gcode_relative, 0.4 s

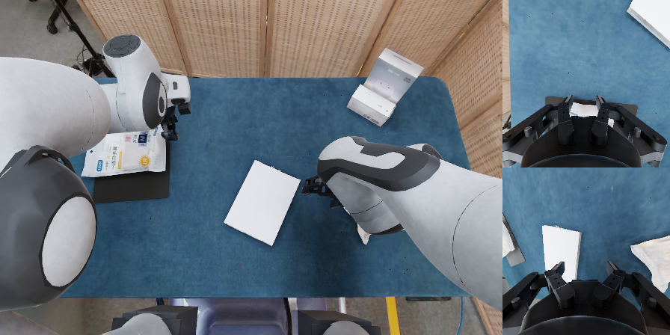R 367 -184 90, 7 39 -92, -24 -89 -40, 85. L 564 226 96, 4 -4 -100, -98 -19 -3, 50. Camera 146 -12 837, 38 1 -93, 3 -100 0

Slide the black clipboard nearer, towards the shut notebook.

T1 G91 G1 X-2.7 Y63.6 Z-14.1 A-1.7 B0.1 C-5.4 S84.7
T2 G91 G1 X53.5 Y92.8 Z-12.1 A1.7 B0.4 C-2.1 S50.0
